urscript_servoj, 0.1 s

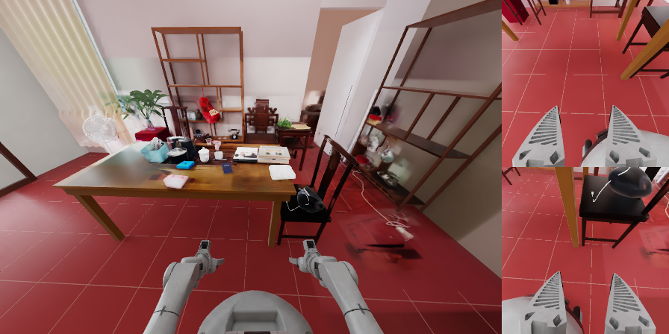R joints -68 -1 1 -102 -1 -54 -1, 422 -260 -222, 49 -5 -87, -1 -100 5, 118. L joints 68 0 0 -102 1 54 0, 420 235 -222, 48 2 -87, -1 -100 -2, 119. Base. Camera 45 25 632, 84 0 -54, 0 -100 0
servoj([-1.1916, -0.0175, 0.0167, -1.7727, -0.0187, -0.9443, -0.0128]) # right
rq_move(3) # right
servoj([1.1952, 0.0024, 0.0041, -1.7774, 0.0195, 0.9474, 0.0013]) # left
rq_move(3) # left
set_base([0.000, 0.000, 0.0000])

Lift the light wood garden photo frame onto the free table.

servoj([1.1912, 0.0043, 0.0057, -1.7774, 0.0093, 0.9474, 0.0073]) # left
